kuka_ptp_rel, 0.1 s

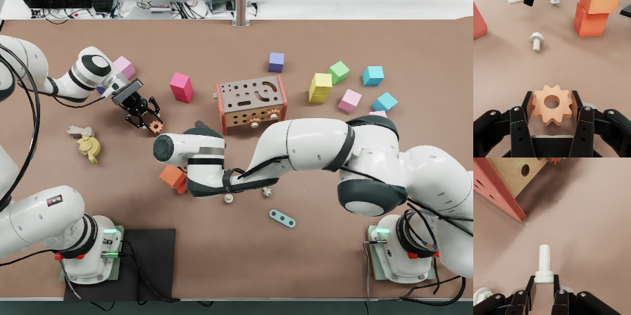R joints 67 51 9 -72 -29 110 131, 278 122 66, 29 -26 -92, -69 -73 -1, 25. L joints 26 46 -29 -111 -22 107 144, 419 352 36, -60 -63 -49, -73 68 1, 51. Camera -87 27 1040, 35 0 -94, 0 -100 0

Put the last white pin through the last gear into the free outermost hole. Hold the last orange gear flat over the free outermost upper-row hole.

R: PTP_REL {A1 -1.46, A2 -1.08, A3 0.79, A4 -0.34, A5 1.39, A6 0.40, A7 -1.99}
R: GRIP(0.2)
L: PTP_REL {A1 -0.03, A2 0.00, A3 -0.01, A4 -0.02, A5 0.07, A6 -0.05, A7 -0.09}
L: GRIP(10.7)
